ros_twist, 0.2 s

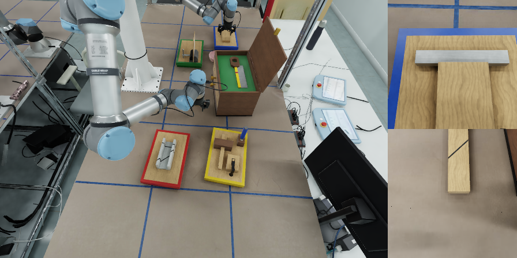R 405 -348 93, 1 20 -98, 100 -1 1, 63. L 614 554 58, -1 34 -94, 100 1 0, 84. Camera 415 -1131 1006, -2 57 -82, 100 5 1

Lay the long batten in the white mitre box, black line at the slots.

right_twist: {linear: {x: 0.000, y: 0.000, z: 0.000}, angular: {x: 0.00, y: 0.00, z: 0.00}}
right_gripper: {position: 0.062}
left_twist: {linear: {x: 0.000, y: -0.016, z: 0.049}, angular: {x: 0.00, y: 0.00, z: 0.00}}
left_gripper: {position: 0.084}
